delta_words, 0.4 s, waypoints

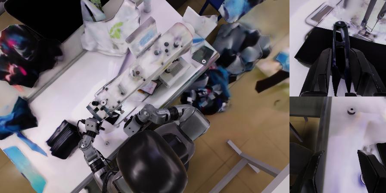R -81 725 -124, -55 60 -58, -72 1 69, 41. L -232 765 -40, 24 50 83, 96 -1 -28, 22. Camera 792, 0 100 7, 100 0 0

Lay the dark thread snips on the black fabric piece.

R right 0 open 1 L up 1 tipaway 0 open 16
